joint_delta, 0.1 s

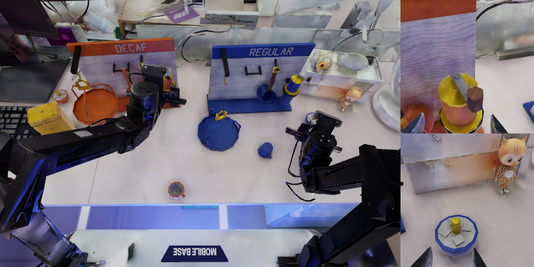R joints -5 103 25 62 21 7, 398 -391 63, 86 -42 -29, -44 -90 0, 31. L joints -30 103 58 27 -20 -3, 477 99 156, 93 -15 -33, -16 -99 -1, 55. Camera 0 -5 716, 48 -2 -88, 1 -100 2

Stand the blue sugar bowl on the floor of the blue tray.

R500500500500500500499 L499492496492497494501
